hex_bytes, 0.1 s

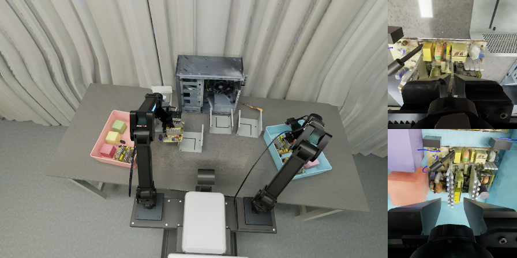R 552 1046 562, -7 96 27, -96 0 -28, 34. L -123 1003 621, 45 89 -5, 5 2 100, 3. Camera 1146, 0 86 51, 100 0 0

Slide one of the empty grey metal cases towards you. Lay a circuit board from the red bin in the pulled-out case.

8008008008008008009736EB7FC8948007E7809FFF
